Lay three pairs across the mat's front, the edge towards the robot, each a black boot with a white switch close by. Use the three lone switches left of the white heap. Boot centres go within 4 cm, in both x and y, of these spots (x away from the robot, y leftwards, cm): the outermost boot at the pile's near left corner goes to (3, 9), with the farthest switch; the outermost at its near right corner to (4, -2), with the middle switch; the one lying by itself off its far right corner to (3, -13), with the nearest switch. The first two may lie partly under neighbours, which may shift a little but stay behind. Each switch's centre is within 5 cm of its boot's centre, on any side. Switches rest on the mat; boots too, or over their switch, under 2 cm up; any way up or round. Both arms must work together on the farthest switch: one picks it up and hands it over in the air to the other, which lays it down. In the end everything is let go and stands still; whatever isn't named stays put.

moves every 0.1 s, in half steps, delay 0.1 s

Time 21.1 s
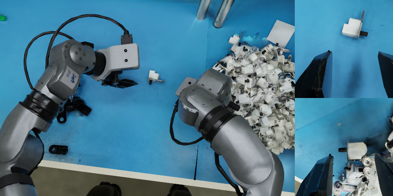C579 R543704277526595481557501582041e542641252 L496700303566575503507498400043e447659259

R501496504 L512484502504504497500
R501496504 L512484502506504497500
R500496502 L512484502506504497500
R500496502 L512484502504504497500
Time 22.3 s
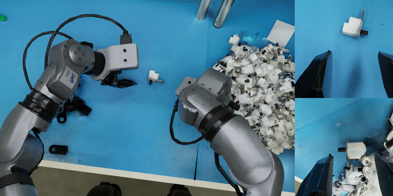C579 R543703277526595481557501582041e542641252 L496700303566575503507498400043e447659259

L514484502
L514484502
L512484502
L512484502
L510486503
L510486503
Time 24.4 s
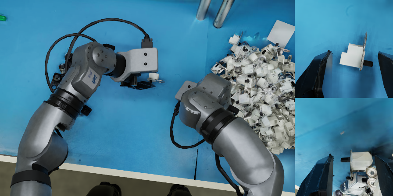C579 R543707276524595481556502583041e543644251 L506705303567574501502499400043e457661260

R510508497
R510508497
R510508497
R510508497
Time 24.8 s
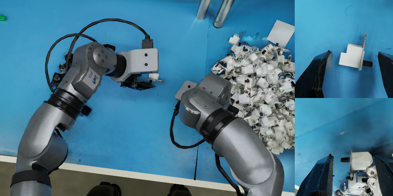C579 R543707276524595481556502583041e543644251 L506706302567574500501499400043e457661260

R510508497
R510508497
R510508497501494494500 L498500502
R508506497503488492500
R508504499507478489500 L496502501
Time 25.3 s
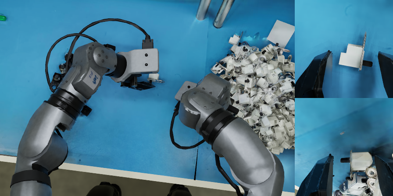C579 R543708276526595482554501584041e543644251 L506706303567575501501499400043e457661260

R504502499508470485500 L496502499
R502502500508470487500 L496502499
R500502500506474487500 L496504499
R502504500505482493500 L495506497
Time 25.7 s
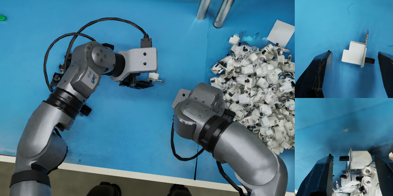C579 R544708276535593491540493591041e545643251 L506705303567575501501500400043e457661260

R506508499503490495500 L495506497
R502508500 L497506496
R500506500 L499504496
L499504496
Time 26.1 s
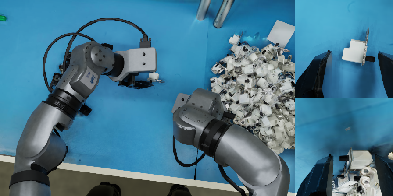C579 R545708275538592494537491593041e545644251 L505705303567575501502500400043e456661260

R498504500 L499504496
L499506496
L498506498
L497506496
L497506496
L499504496
L499504496
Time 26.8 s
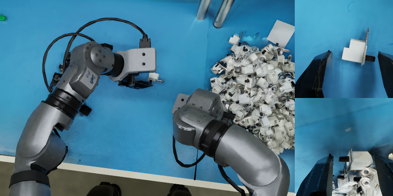C579 R545709275538592494536491593041e545644251 L505705303567575501501500400043e456661260

L499504496
L499504496
L500506498
L500506498
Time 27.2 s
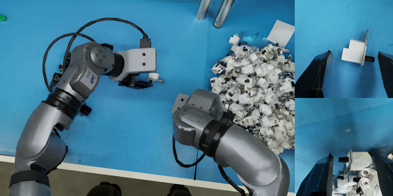C579 R545709275538593494536491593041e545644251 L505706303567575501501500400043e456661260

L498504498
hold
hold
hold
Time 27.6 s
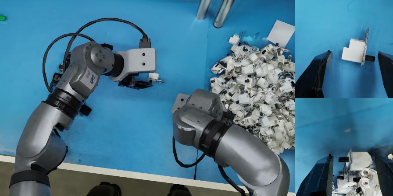C579 R545709275538593494536491593041e545644251 L505706303567575501501500400043e456661260

hold
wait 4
R500500500498500500460 L500504500
R500500500498500500460 L502506498
R500500500500500500469 L502506498
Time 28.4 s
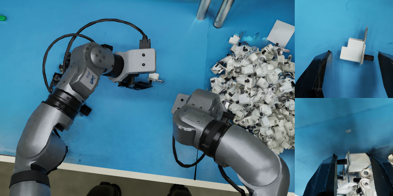C579 R544709275537593494536492593033e545644251 L505706303566575500501499400043e456662260

R500498500500500498469 L502506498
R500498500500500498469
hold
hold
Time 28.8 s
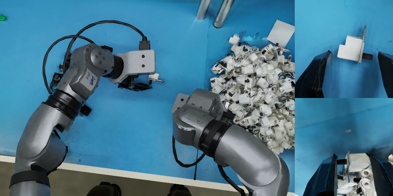C579 R544709275537593494536492593033e545644251 L505707302566575500502499400043e456662259

hold
R498490500500500502490
R498480498503500506490
R494464497504498512490
